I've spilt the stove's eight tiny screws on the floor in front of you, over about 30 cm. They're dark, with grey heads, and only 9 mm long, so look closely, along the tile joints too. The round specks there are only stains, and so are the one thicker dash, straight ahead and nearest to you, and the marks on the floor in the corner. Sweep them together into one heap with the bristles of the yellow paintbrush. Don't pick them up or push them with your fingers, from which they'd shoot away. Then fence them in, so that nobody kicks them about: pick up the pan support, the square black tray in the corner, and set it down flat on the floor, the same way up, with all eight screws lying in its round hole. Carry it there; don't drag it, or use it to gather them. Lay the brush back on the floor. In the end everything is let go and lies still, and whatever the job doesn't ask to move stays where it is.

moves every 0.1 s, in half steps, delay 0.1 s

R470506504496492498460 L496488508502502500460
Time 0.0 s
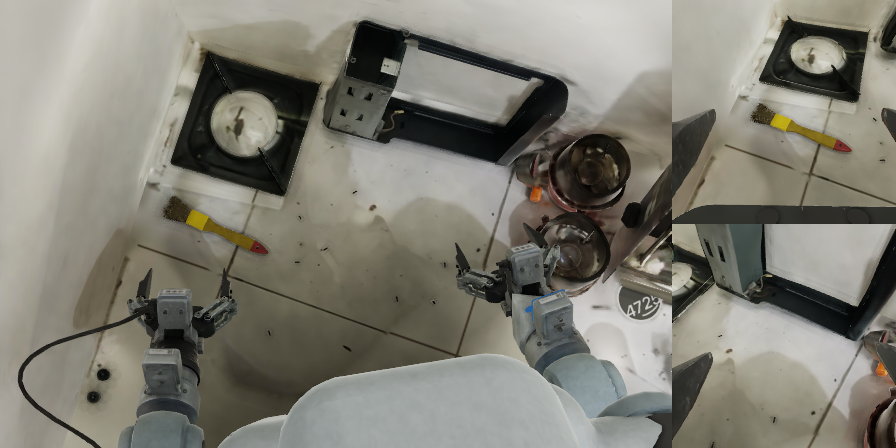C579 R556808305473560575596508528101e602729171 L445807293498555583600502501102e449730149

R441512509494484496460 L491478518504506498460
R447504513496486496460 L491480516504504498460e464498506
R447506511494486496477e522530543 L489480515504504500469e464498508
R435512510492482496489e525536553 L495476518504506500482
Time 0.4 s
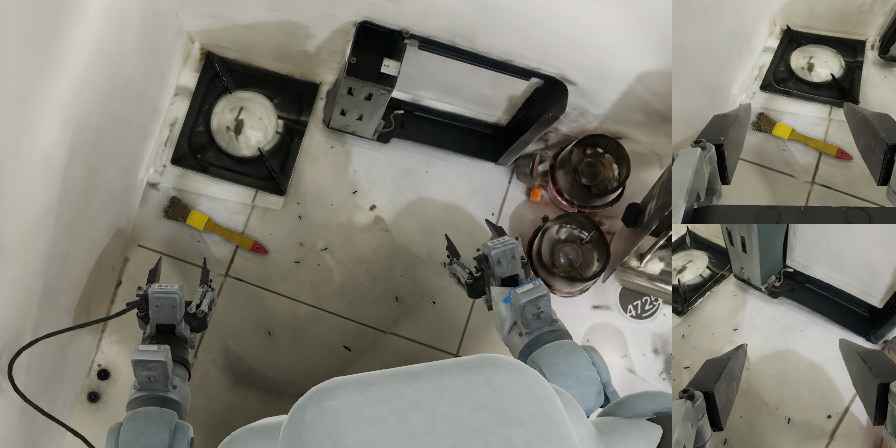C579 R547811306468565570593506537055e603734177 L444804295501554584600501498051e445730149

R423508516494478496500 L491470522504506500491
R453506509496486496500 L493480514
R453508509496486496500 L493482514504504500500
R439514509494482494500 L493478518504506498500
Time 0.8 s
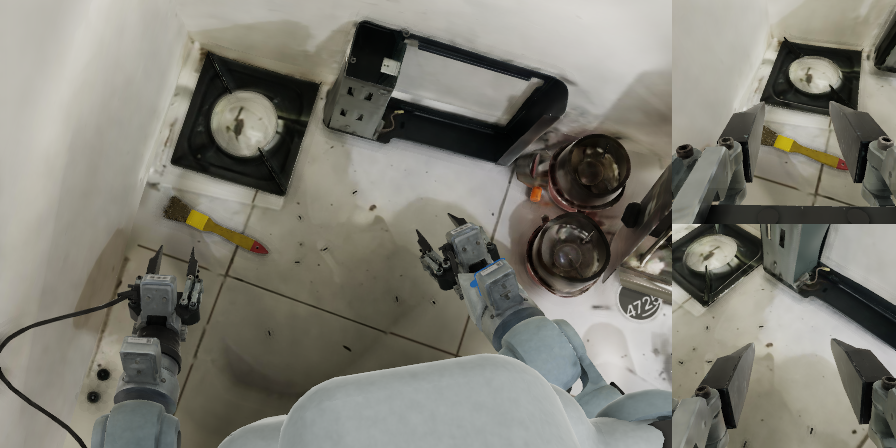C579 R536813308463568563588505547051e605741186 L443800298504552585600500495042e441730150

R425512514494480496500 L487472521506506498500
R453506509496488498500 L491482514
R455508510494488496500e503528552 L493484512502504500500
R439514509492482494500e517532583 L493482514502504500500
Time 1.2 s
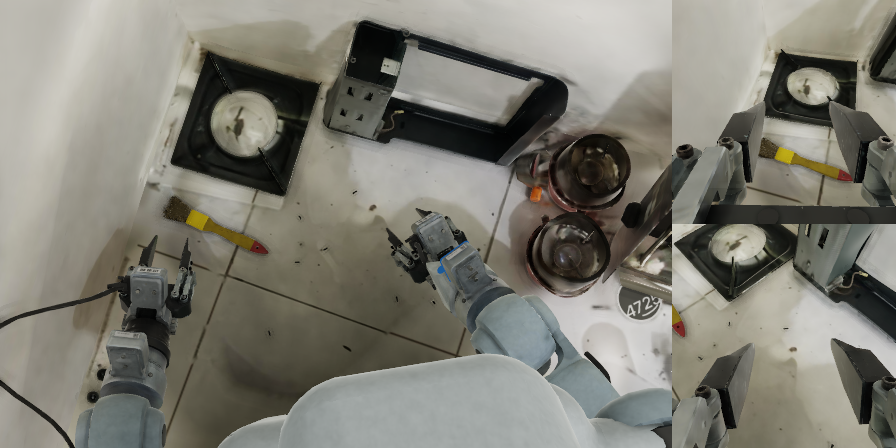C579 R525815310459572555583505556051e607747199 L441796301508550586600499492042e438730152

R425510516494478496500 L489476519504504500500
R457508512496486496500e576498642 L495486512
R461512512498486492500 L498492506
R438518505496482496500
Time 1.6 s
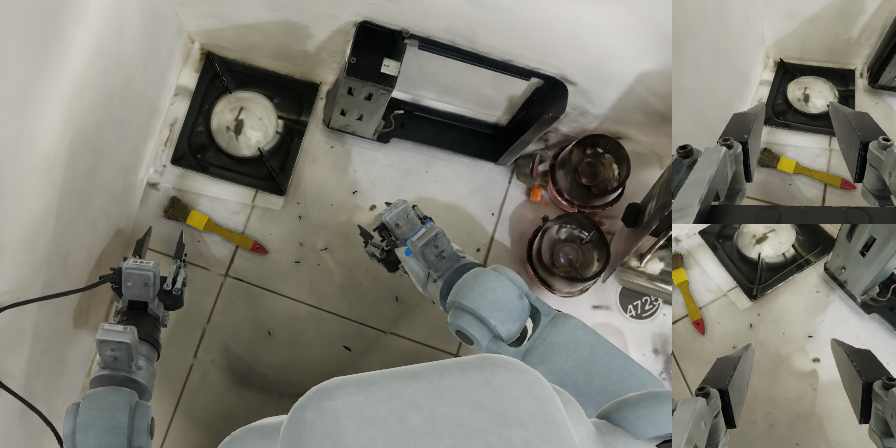C579 R513817312454575548577506564051e616749224 L440793304509548587600499490042e436730153

R429516514496478494500
R462512508498488496500e508488611
R463512514502488496500
R446524503498484498500
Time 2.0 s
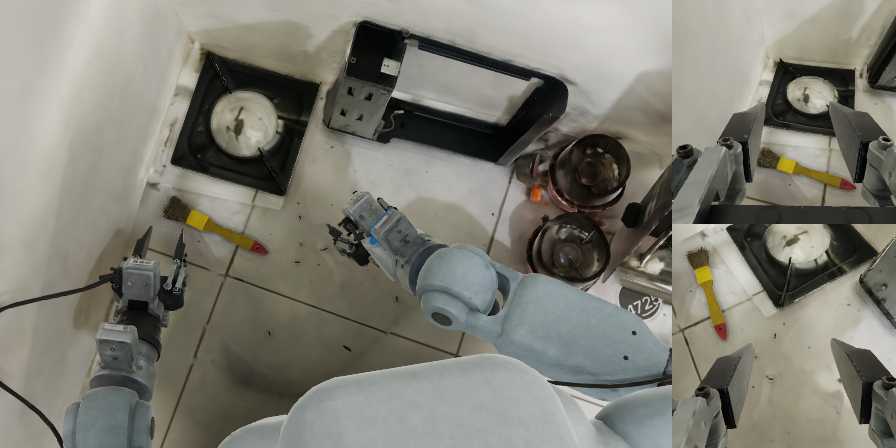C579 R503819313451577541570505572051e616749245 L440793304509548587600499490042e436730153

R427524508496482498500
R460516508498488498500e482496569
R461518510502490500500
R448528505502486502500
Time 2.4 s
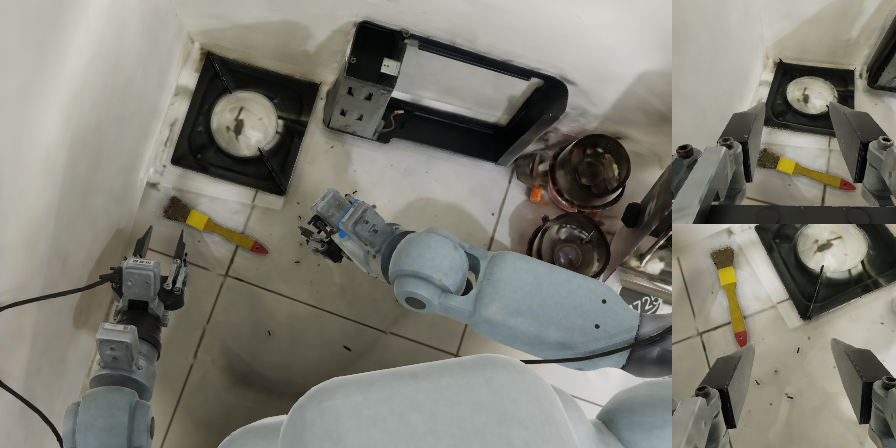C579 R493822315448577536563506578051e611750255 L440793304509548587600499490042e436730153

R432532502500484504500e461500562
R462520506500492502500e479490555
R466524506504492502500
R448534499506490508500
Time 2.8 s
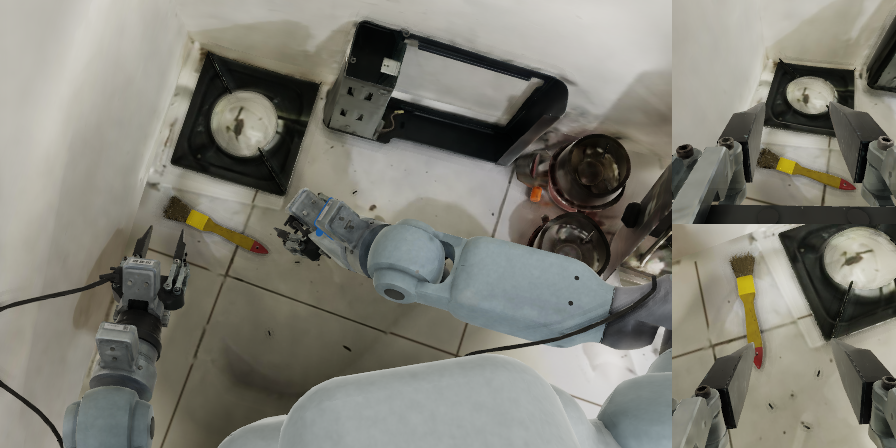C579 R482827316442575532556507583051e605750265 L440793304509548587600499490042e436730153

R436542494505488510500
R466530498504492504500e477500525
R470534498506494506500e479500521
R456538500509492513500
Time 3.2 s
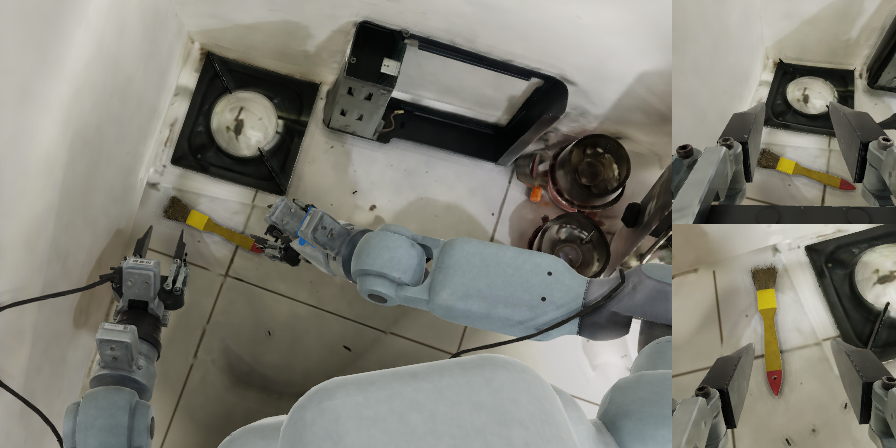C579 R472833316435569531550508586051e599751268 L440793304509548587600499490042e436730153

R447554489509490515500
R470538494506496508500
R482548497504498504500
R474552497504496508500
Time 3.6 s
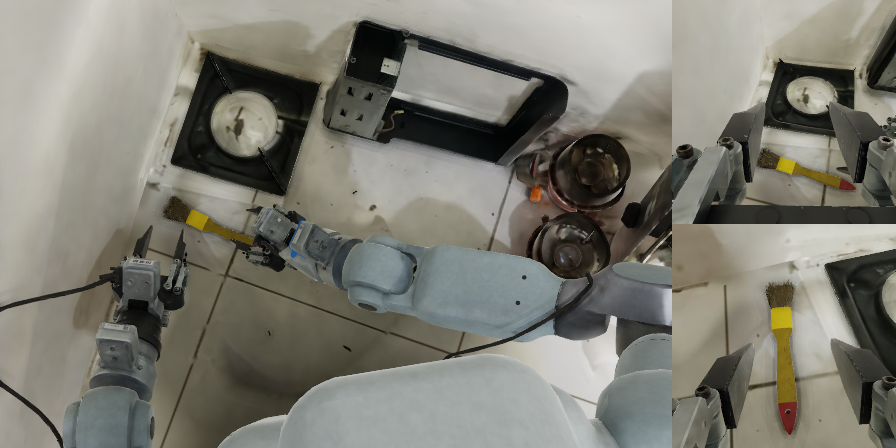C579 R463840315428562532545507589051e593753269 L440793304509548587600499490042e436730153

R472558490504494508500
R484552495504496504500
R492544498
R496536498
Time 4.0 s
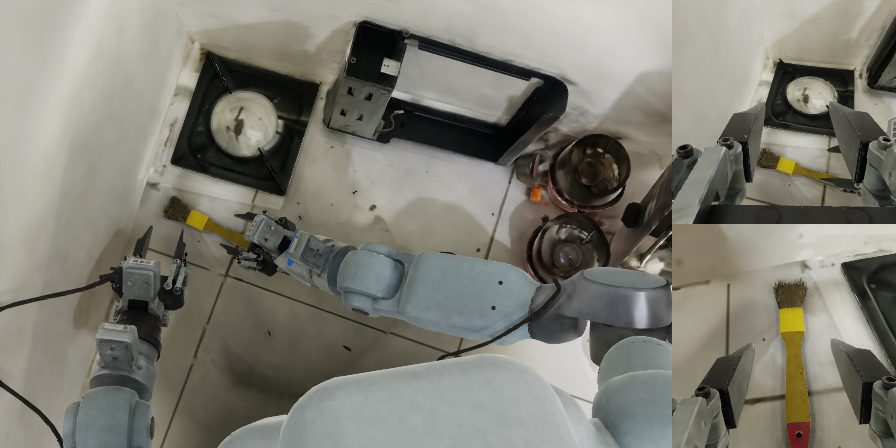C579 R458849314424558531542507590051e587756268 L440793304509548587600499490042e436730153

R500530498
R500524498
R498520498
R498518496
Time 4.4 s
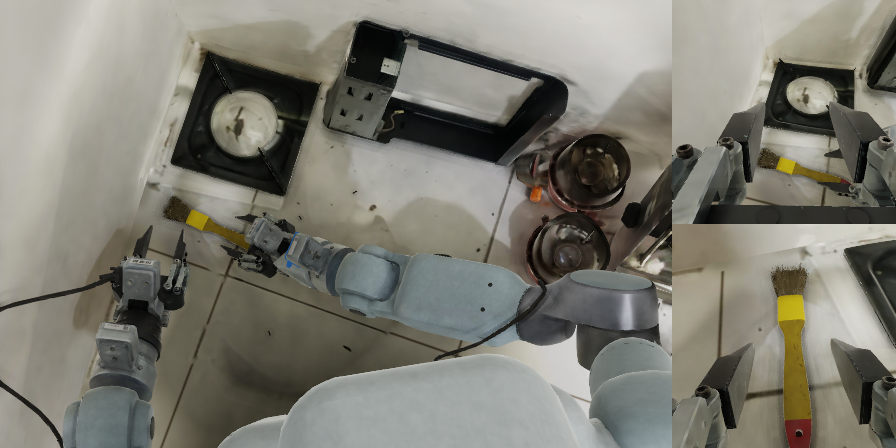C579 R458854314425558531542507590051e583757267 L440793304509548587600499490042e436730153

R498518496500498502500
R498518496
R500516498
R500510496
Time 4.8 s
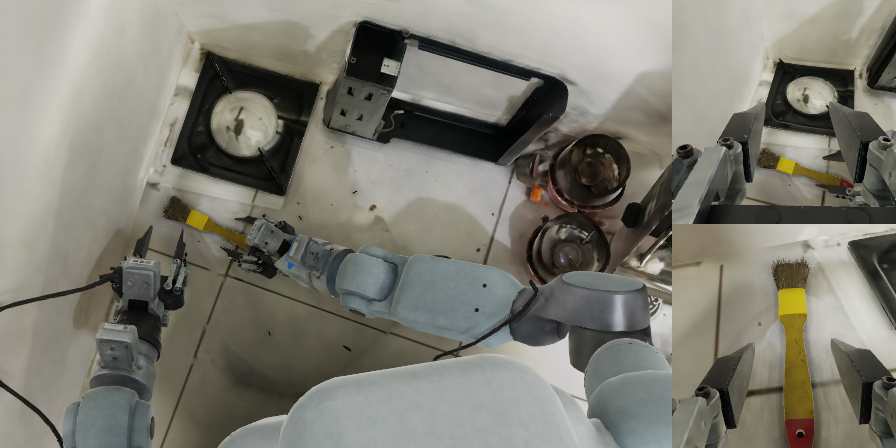C579 R458857314424557531542507591051e582757267 L440793304509548587600499490042e436730153

R498504496
R498502496
R498500496
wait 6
R498506500
R500512498
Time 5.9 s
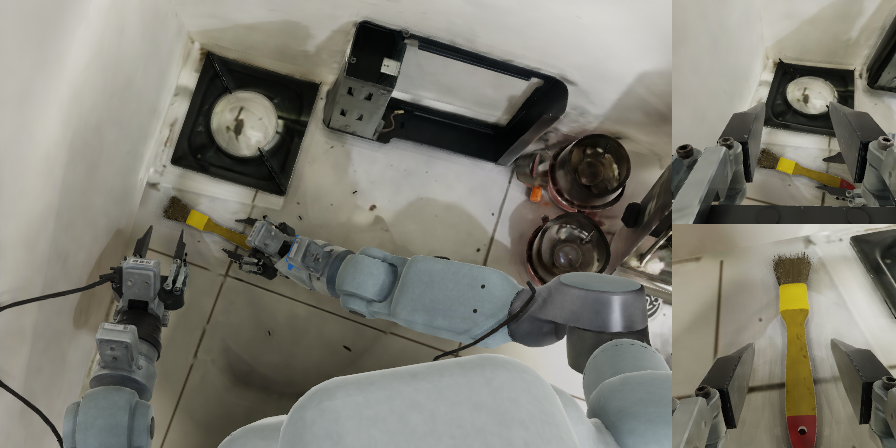C579 R458858314424557530542507591051e581758267 L440793304509548587600499490042e436730153

R502510498
R504512498
R500514500
R500512500
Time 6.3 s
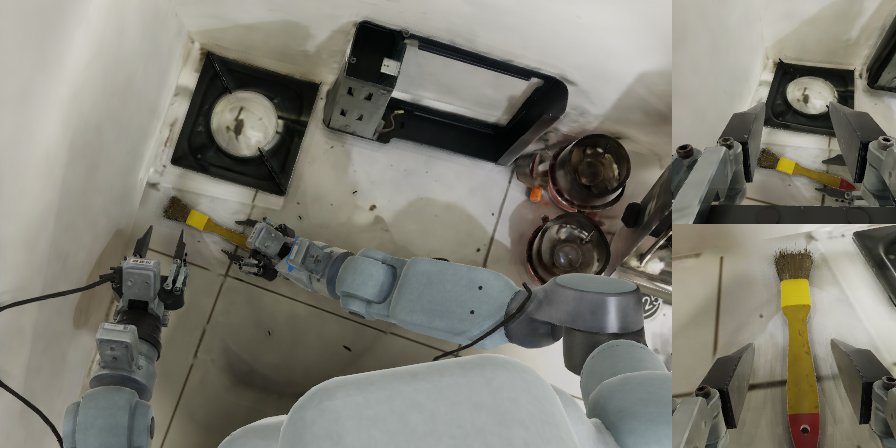C579 R458860313424557530542507591051e579758266 L440793304509548587600499490042e436730153

R502512500
R502514500
R502512500
R502508500
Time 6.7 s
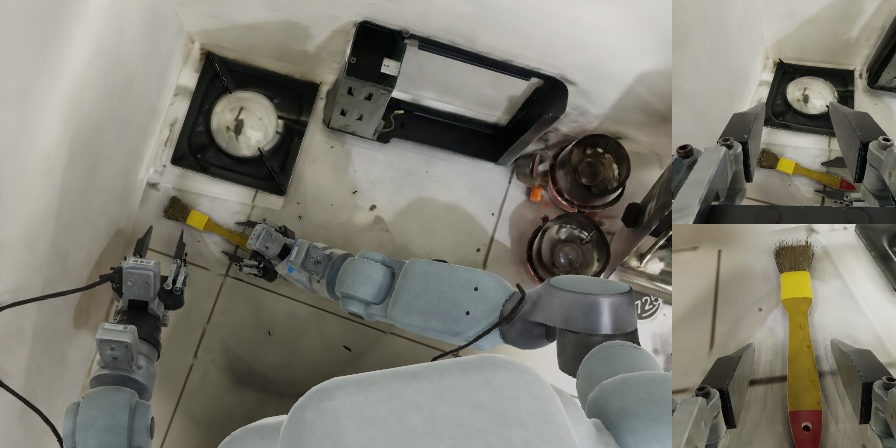C579 R458862313424557530542507591051e578758266 L440793304509548587600499490042e436730153

R502506502
R500508500
R500508500
R500510500
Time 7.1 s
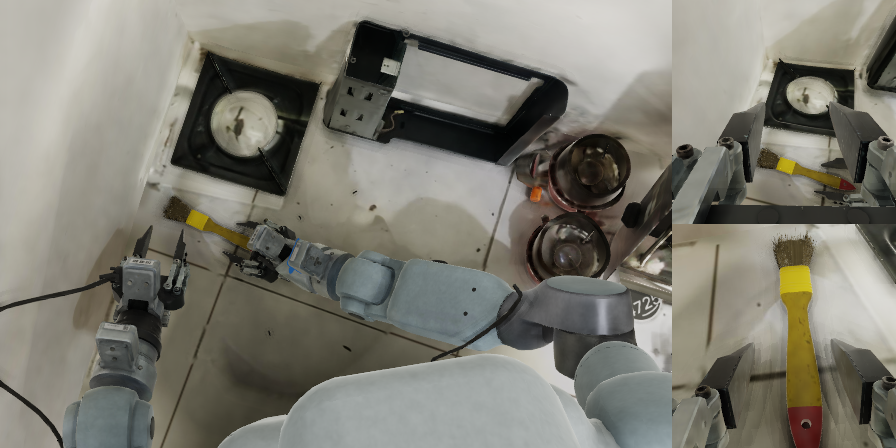C579 R458863313424557530542507591051e577759266 L440793304509548587600499490042e436730153

R500508502
R502508500
R502508500
R500510500
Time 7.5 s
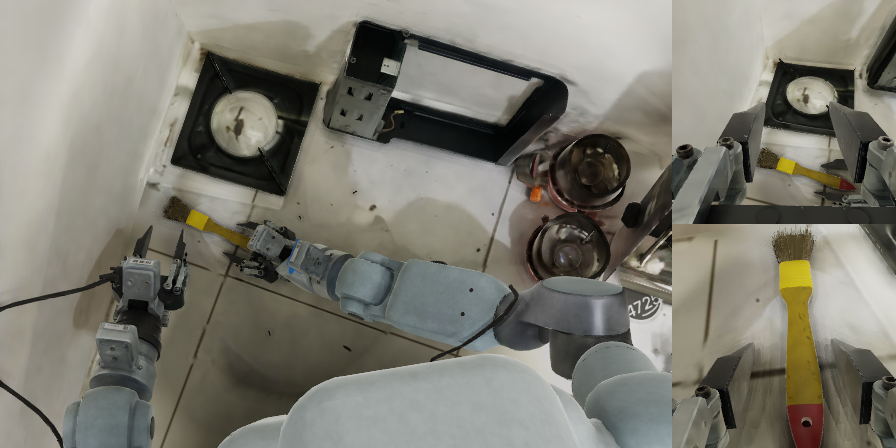C579 R458864313424557530542507591051e576759266 L440793304509548587600499490042e436730153

R500510500
R502508500
R500500500
hold
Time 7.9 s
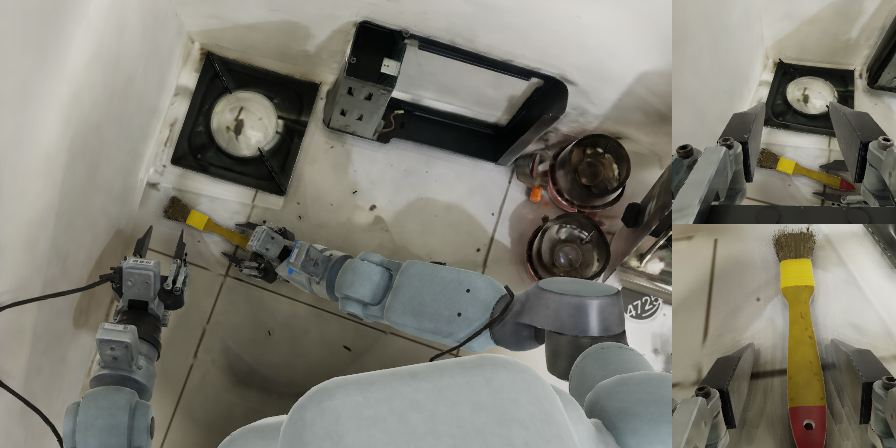C579 R457865313423557530541507591051e575759265 L440793304509548587600499490042e436730153

hold
R504502502
R504502502
R502502502
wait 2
R504500508500500500460
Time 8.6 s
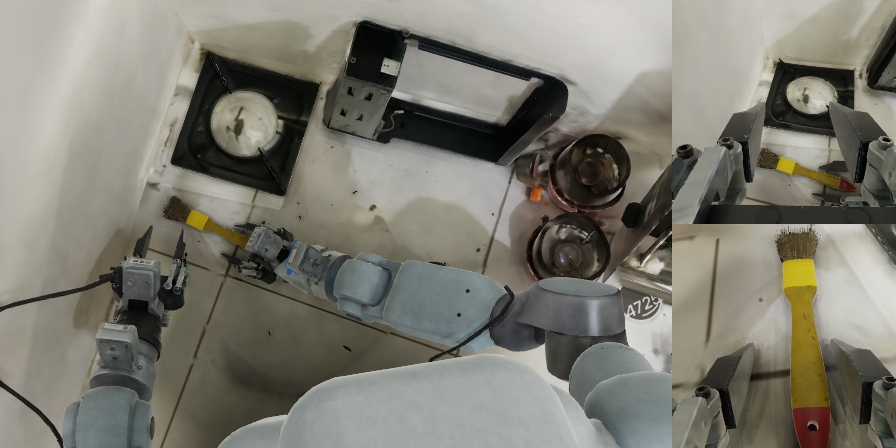C579 R457865313424557530541507591051e575759266 L440793304509548587600499490042e436730153

R507498516500502500460
R507498514502502500460
R505500510502502500478
R502500506500500500483
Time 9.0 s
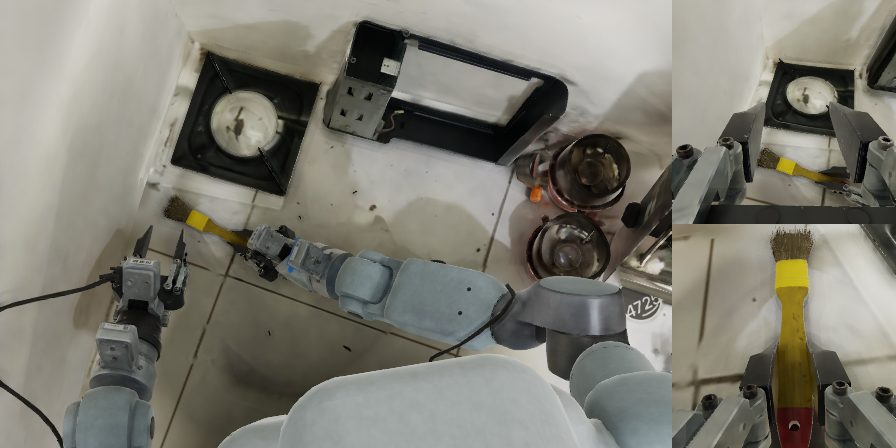C579 R458865314424557531542507591018e576759266 L440793304509548587600499490042e436730153

R500500504500500500483
R500454504500500500483
R500408502
R490418503
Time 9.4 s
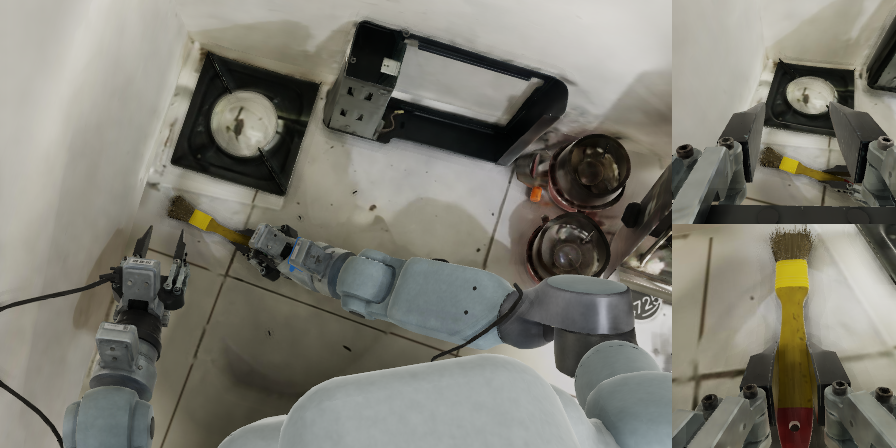C579 R460861314425559531542506590018e578758266 L440793304509548587600499490042e436730153

R480456499502498506490
R492492498
hold
hold
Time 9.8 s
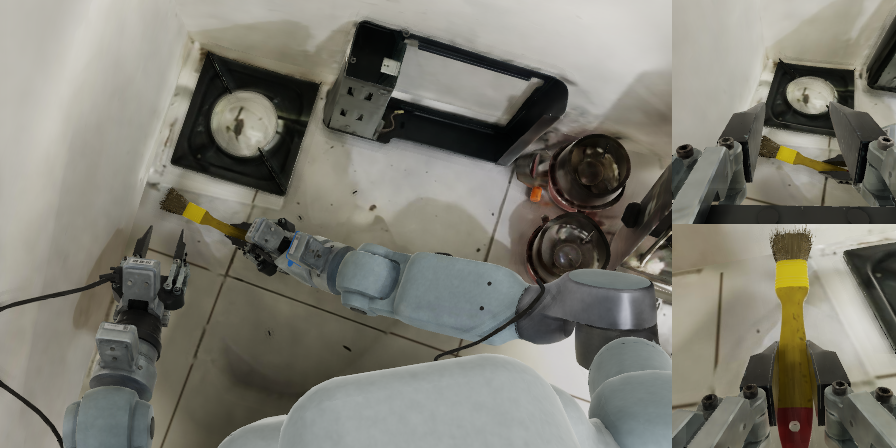C579 R458854315424557531542507591018e584756269 L440793304509548587600499490042e436730153

R500494506498500498490e502496508
R505484520494502492490e506482532
R514468539491502483490e512464565
R526456541489500475490e519444589
R543452526488496469490e522428601
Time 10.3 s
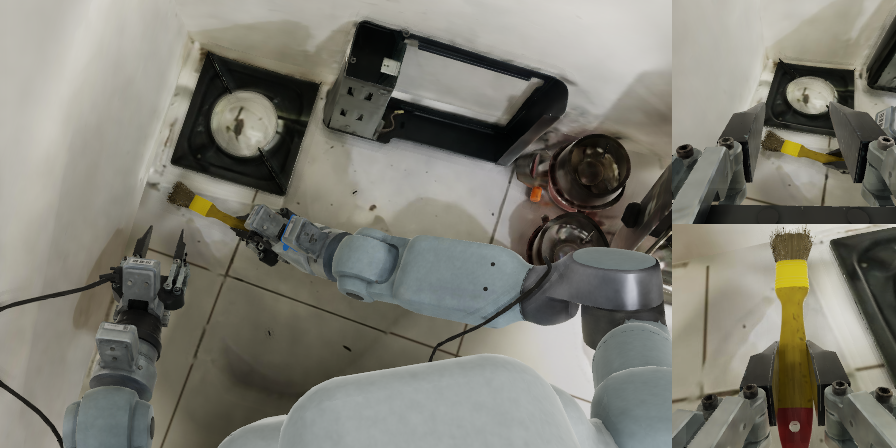C579 R463850320433568528545508589018e586750278 L440793304509548587600499490042e436730153

R562454501484490463490e525416599
R581458484484488459490e525410590
R590460475486486459490e522414575
R582468468488488467490e519430555
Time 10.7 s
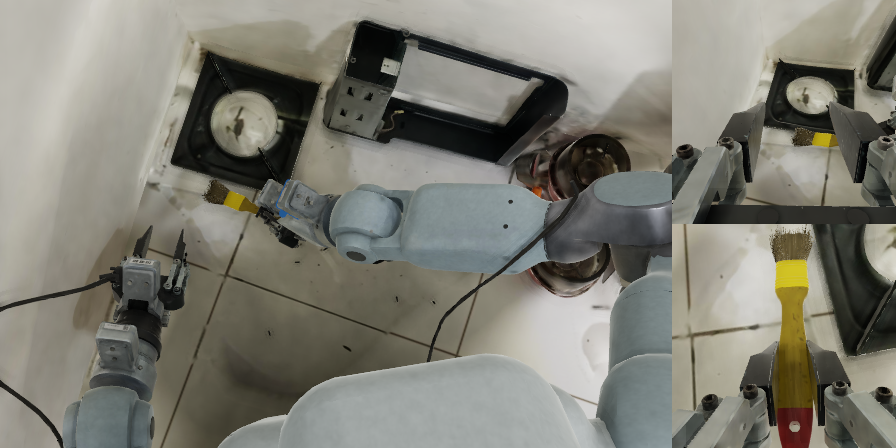C579 R480843318454588514542507591018e590735295 L440793304509548587600499490042e436730153

R553478481493492480490e512454533
R523490491498496492490e505480512
R504496496
hold
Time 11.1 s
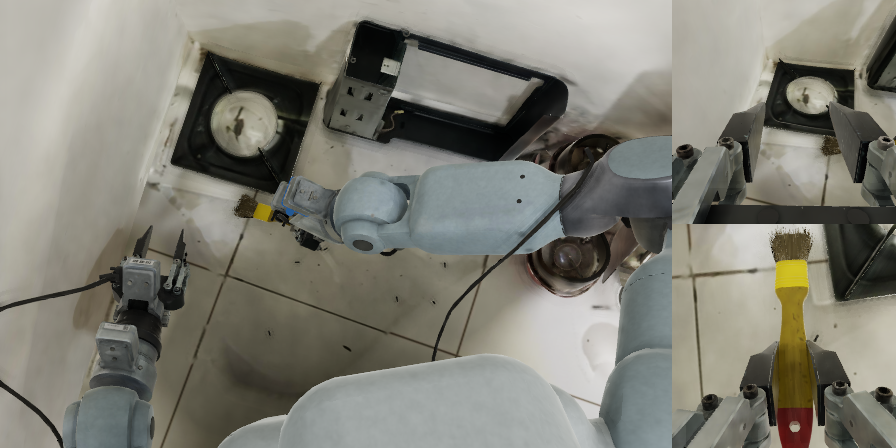C579 R487840315462592510539506592018e592728301 L440793304509548587600499490042e436730153

hold
hold
R524494503493498486490
R548488507488496469490
R547484517490494465490e413374593
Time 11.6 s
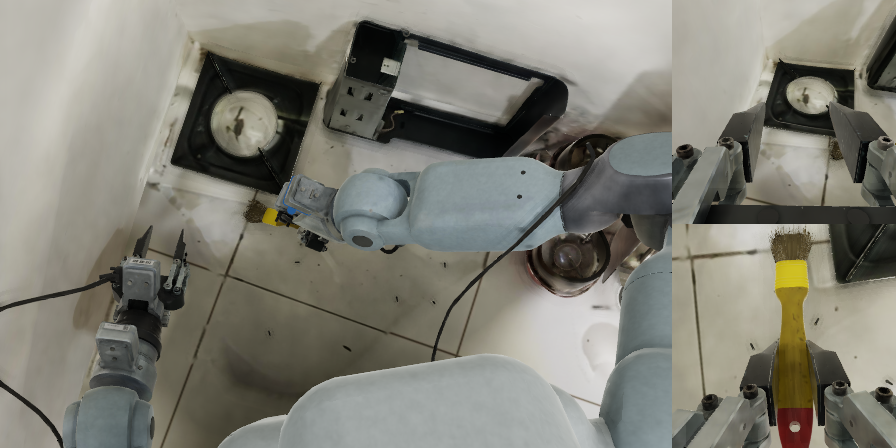C579 R492839314472596503540509591018e588722305 L440793304509548587600499490042e436730153

R551484525494490464490
R547510527499486476490
R533528524502482492490e451450521
R530528506500490498490e469464514
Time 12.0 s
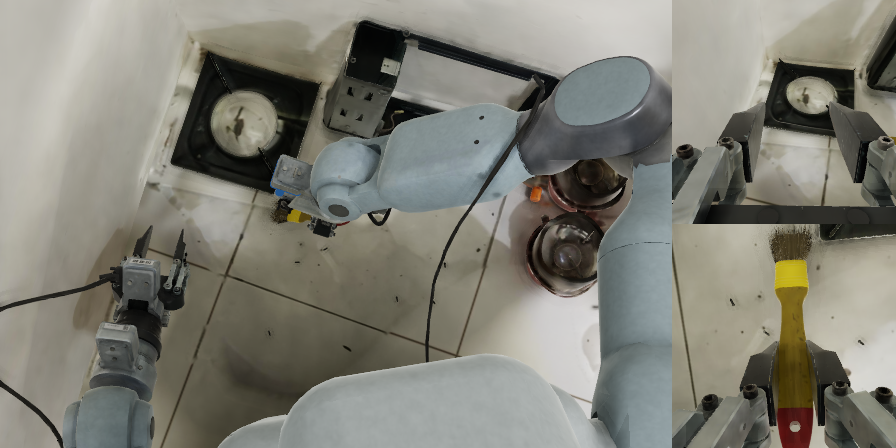C579 R500839317486599499533506594018e575705316 L440793304509548587600499490042e436730153

R528512504
R536502494
R551502481e520472505
R561502479e520466507
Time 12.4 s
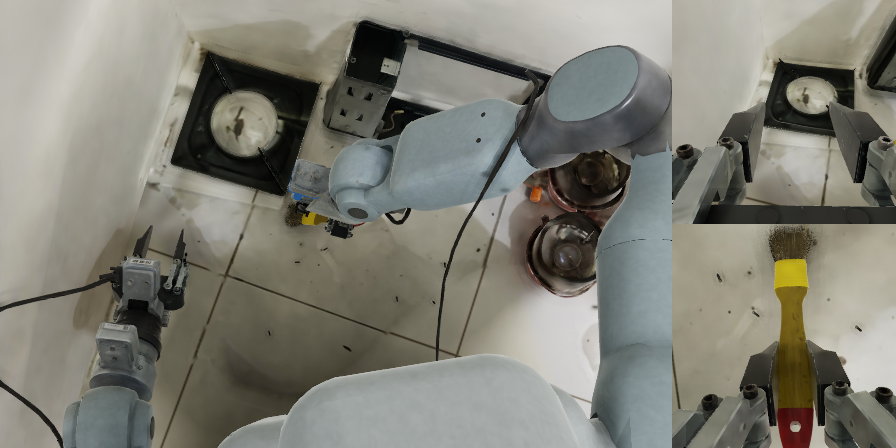C579 R507841316486599499532505595018e576700317 L440793304509548587600499490042e436730153

R561500481500502498490
R561500477500506500490
R558500473498506500490
R550500471498510500490e522482499
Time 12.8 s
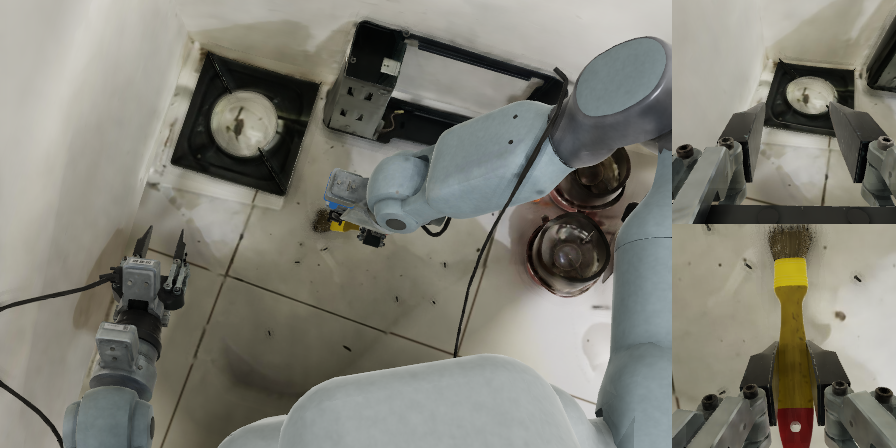C579 R520841312487599499535505594018e581696318 L440793304509548587600499490042e436730153

R542500472500516500490e514482501
R525482481500508500490
R507466490
R519472487502496502490
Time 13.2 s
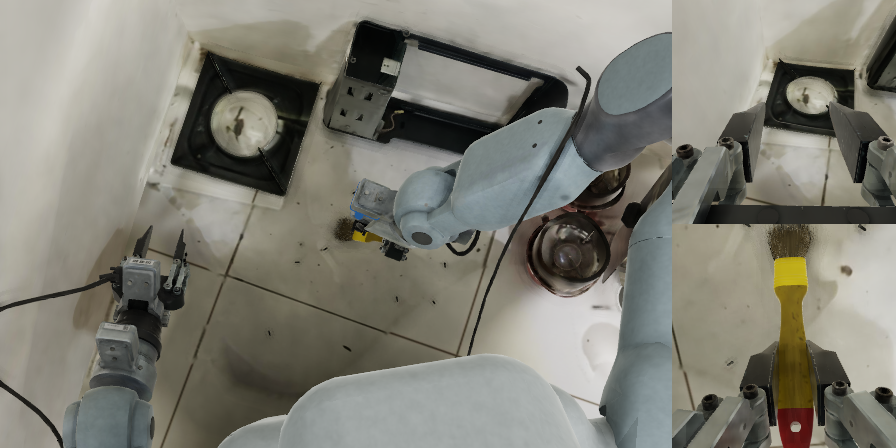C579 R525838309487599500541505591018e586692317 L440793304509548587600499490042e436730153

R546492470502494504490e528476498
R569506454500494502490e534482492
R548504467
R546502468500494502490
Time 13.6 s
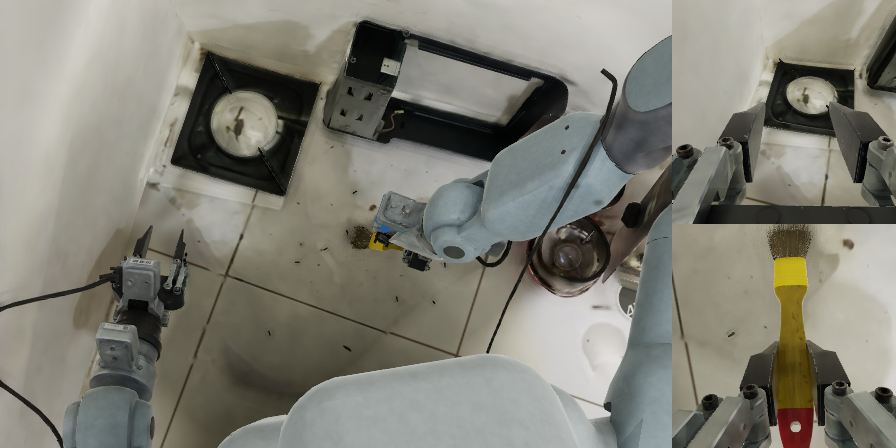C579 R535837303486599501538505593018e592688316 L440793304509548587600499490042e436730153

R550500469502492506490
R570504458498494504490
R546504466
R544502470500496502490
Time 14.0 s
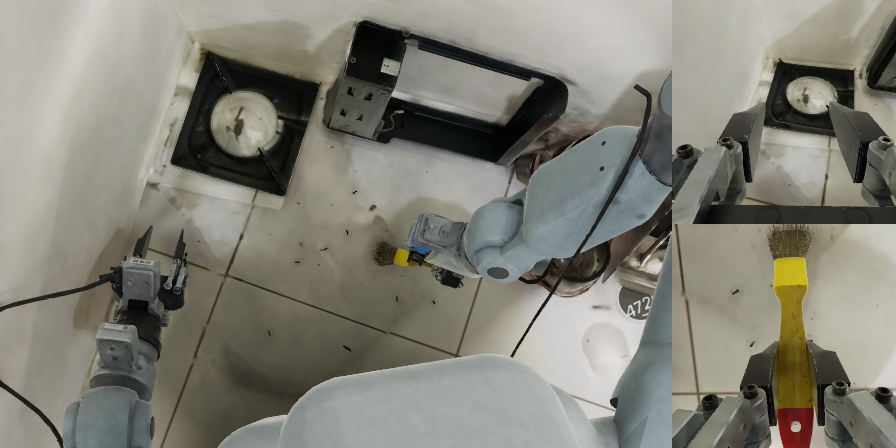C579 R546838297483599500533506594018e599687314 L440793304509548587600499490042e436730153

R550502467502492504490
R569506456500494502490
R546504468
R544502472500496504490
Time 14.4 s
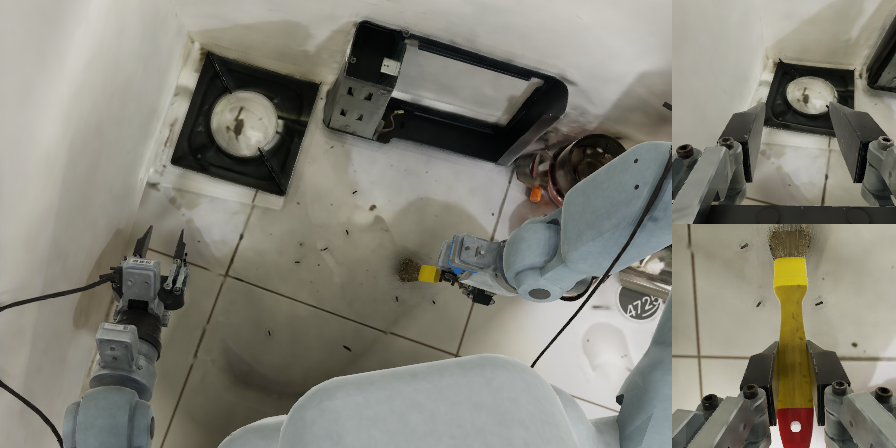C579 R556839291481598500530505595018e606686311 L440793304509548587600499490042e436730153

R552502471502492506490
R570506458500494502490
R546502468
R544502472500496502490
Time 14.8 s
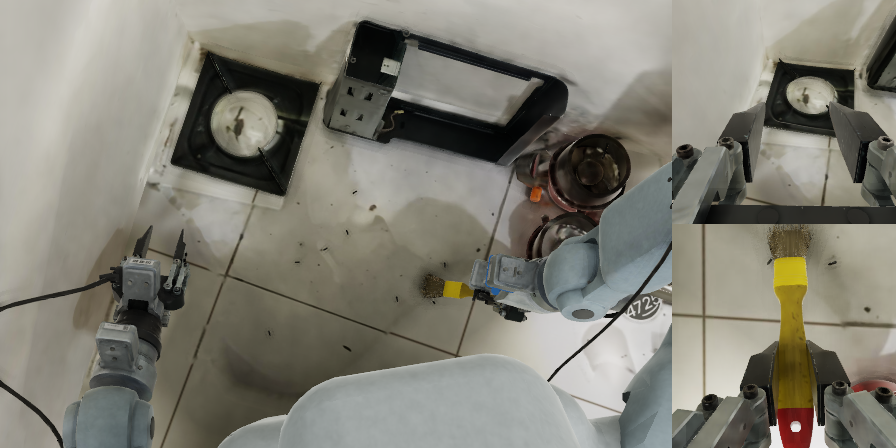C579 R566839285478598500525505597018e612685307 L440793304509548587600499490042e436730153

R552502471500492504490
R570506460500494502490e544496470
R547504475e533498478
R514516497500492500490
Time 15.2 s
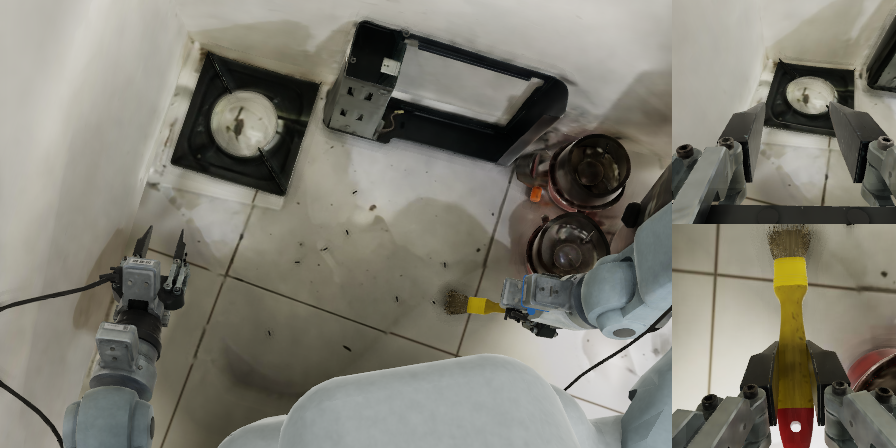C579 R576840279476597500521505598018e616685305 L440793304509548587600499490042e436730153

R487526513500482502490
R471522512500492502490
R460514504500504500490
R440506491500516500490
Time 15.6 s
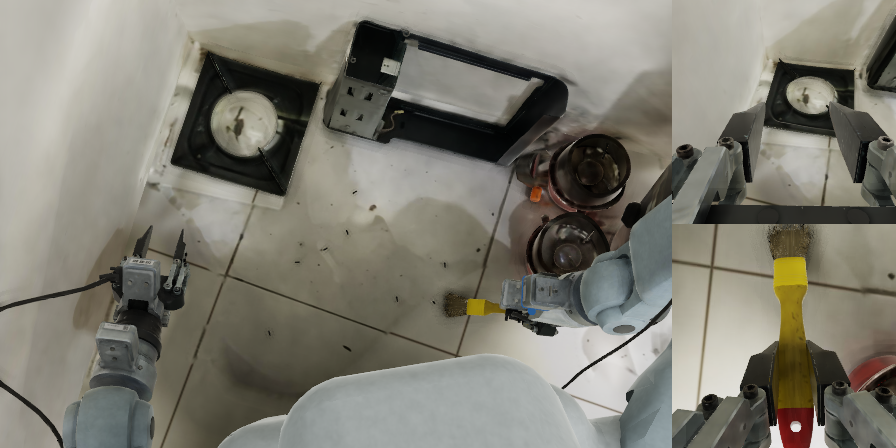C579 R572844282476597499517505598018e614688306 L440793304509548587600499490042e436730153

R425500486500524502490
R445498483498516502490
R451500483498518502490
R449502487500528500490
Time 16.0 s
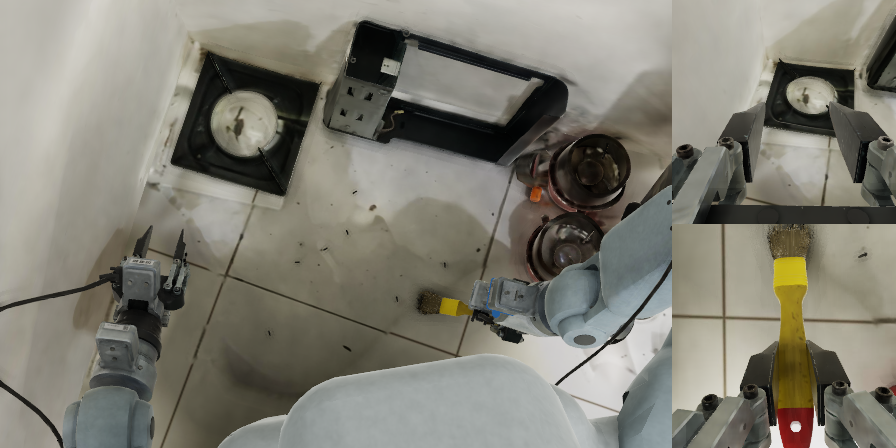C579 R562844280476597503533505594018e613694306 L440793304509548587600499490042e436730153

R435498480500532502490
R437498481498534502490
R439500485498534502490
R438498491500532504490
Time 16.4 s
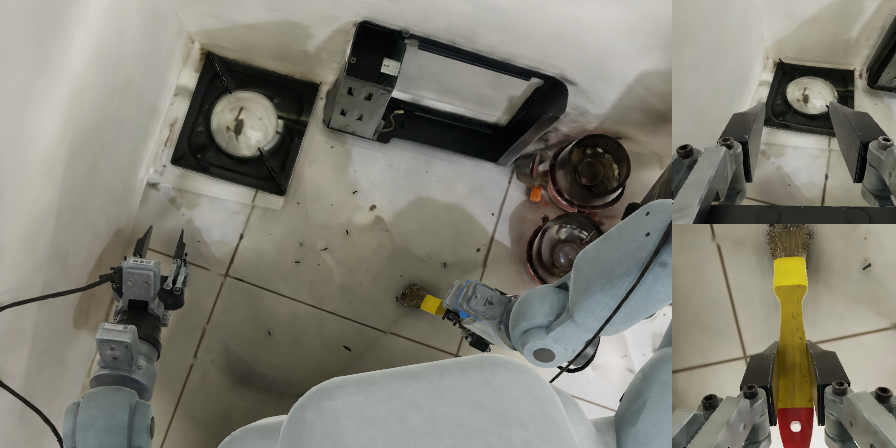C579 R552844277478597508553505585018e612701304 L440793304509548587600499490042e436730153

R438498495500532504490
R440500497500534502490
R436500504500534502490e481552487
R435500508500534502490e479552487
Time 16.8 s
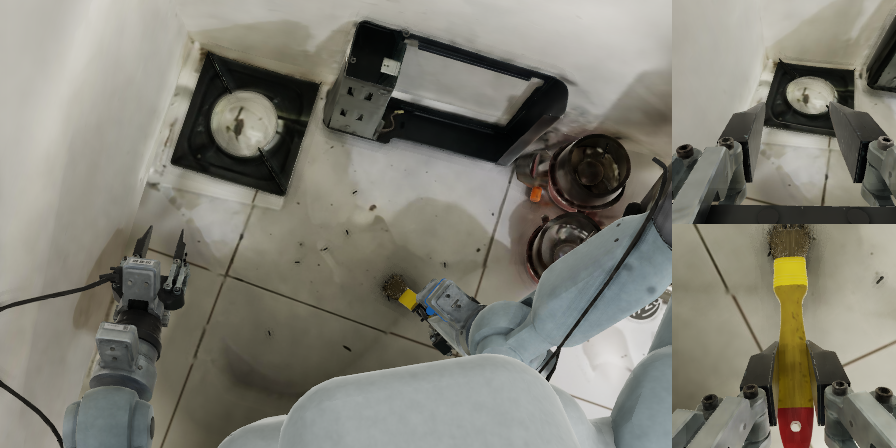C579 R540844276480597514574505567018e608712303 L440793304509548587600499490042e436730153

R433500522500534502490
R428500530500534502490
R431500546502532502490
R437500551502528502490
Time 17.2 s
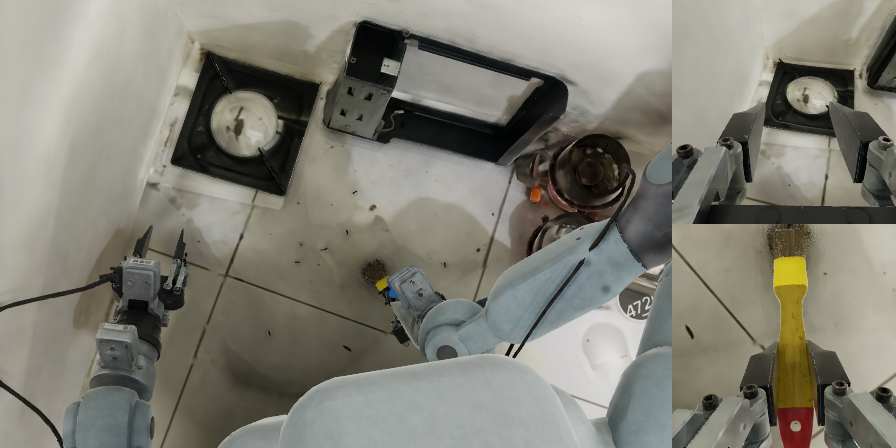C579 R526844281484597518588505547018e602719302 L440793304509548587600499490042e436730153

R462500536502516502490
R466500536500512502490
R466502542498514500490
R468484536502508500490
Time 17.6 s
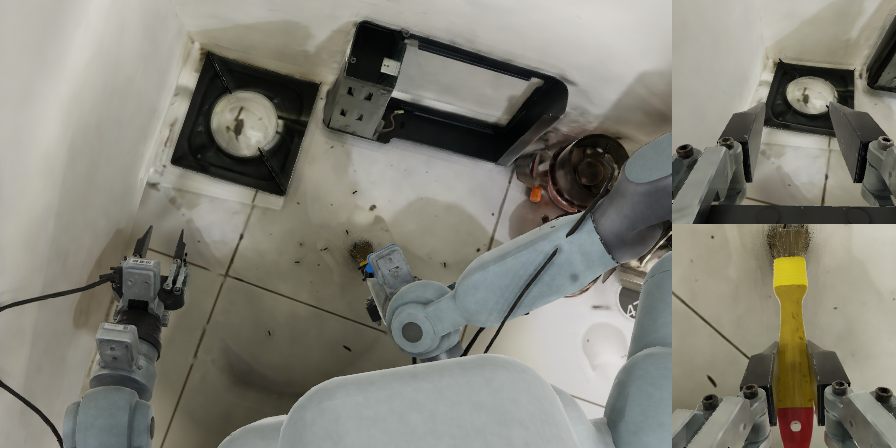C579 R519844288486597520593506537018e598722302 L440793304509548587600499490042e436730153

R489470513
R491474526496504500490
R487484555492510498490
R484488581494512498490
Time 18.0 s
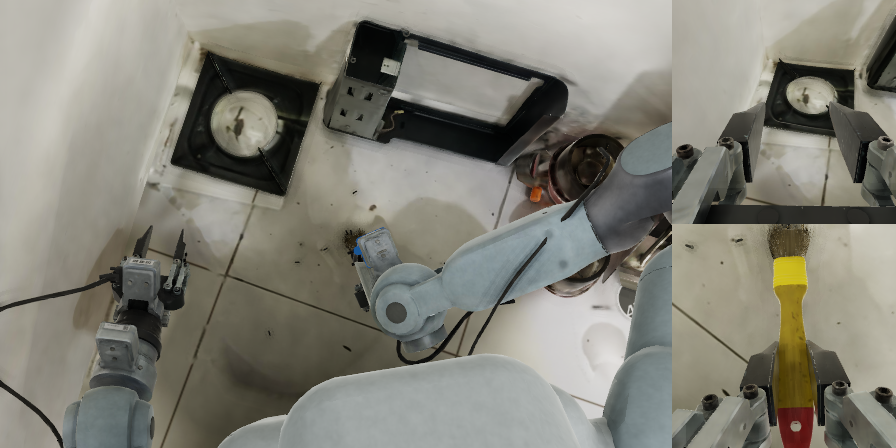C579 R517840294489598517594505533018e596720304 L440793304509548587600499490042e436730153

R484490581494510498490
R482492579492510498490
R484492579492512498490
R484490581494512498490e486496507
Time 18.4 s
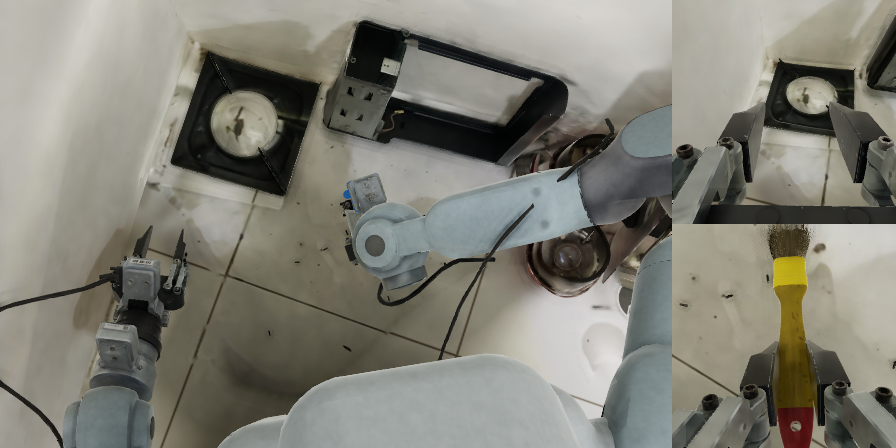C579 R515838306492599512596505526018e594717307 L440793304509548587600499490042e436730153

R486492581492510498490
R486492577492512500490
R486510543498516500490
R486526507500518500490
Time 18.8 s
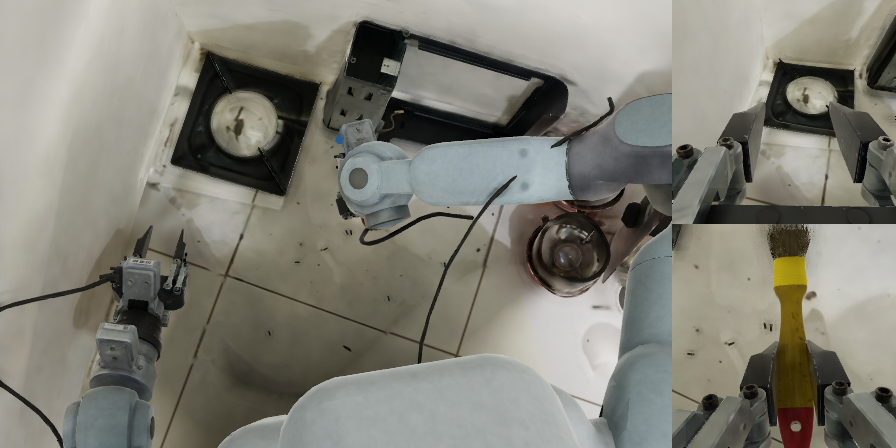C579 R512837321494599509599505516018e590717308 L440793304509548587600499490042e436730153

R487526473498518500490
R491514475500518500490
R484504467500522502490
R479502453498524502490
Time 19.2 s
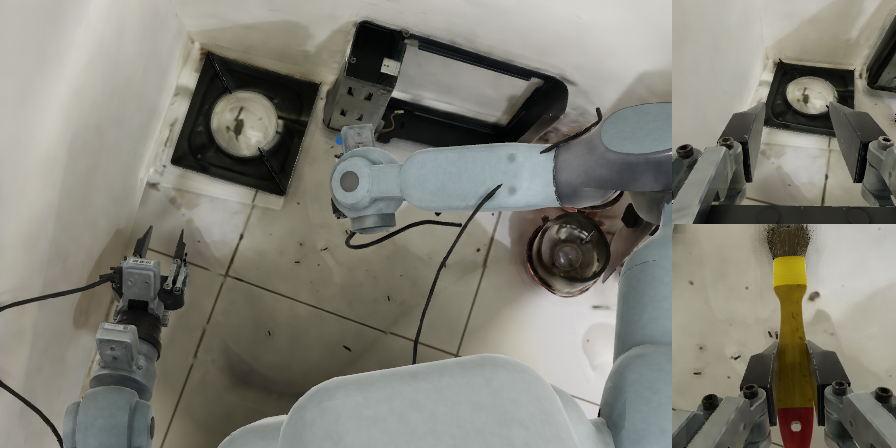C579 R510840317496599509600504501018e588721306 L440793304509548587600499490042e436730153

R477502439498520502490
R480500435498516500490
R488500433498502500490
R493500440498490502490
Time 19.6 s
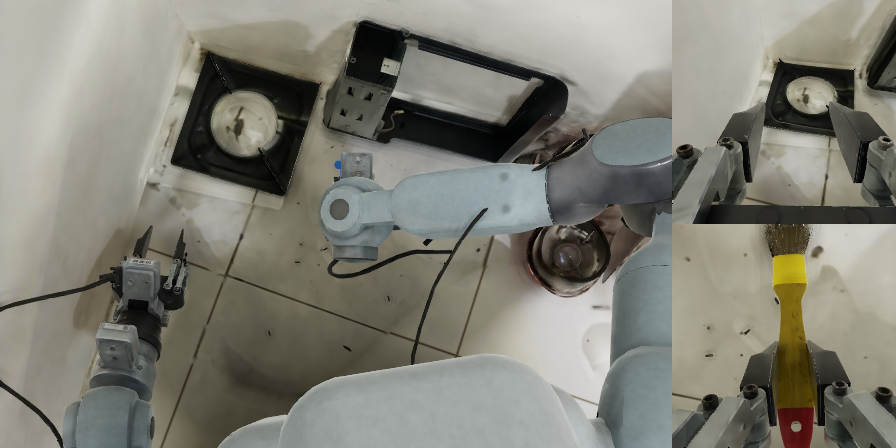C579 R507840307497600509599504490018e588724304 L440793304509548587600499490042e436730153

R500502458500490502490
R508502466500488500490
R510502470500484500490
R510500472500484500490
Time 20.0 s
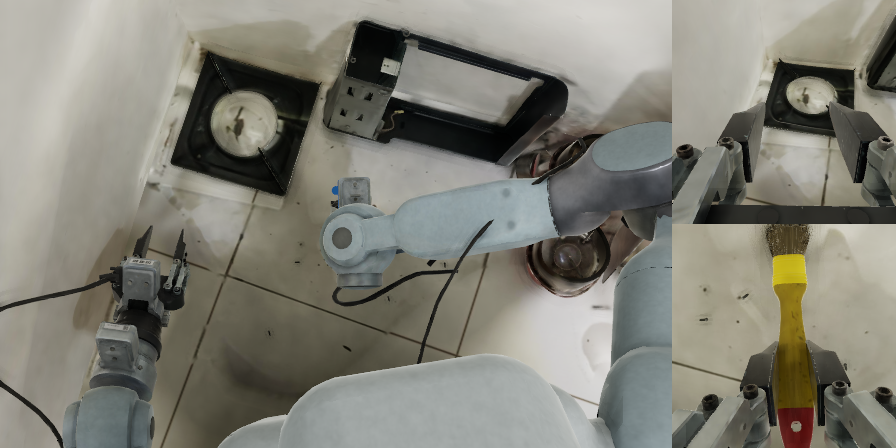C579 R508841298495600508600505500018e589725304 L440793304509548587600499490042e436730153

R505482488500492500490
R500464498
R496472504
R494488504
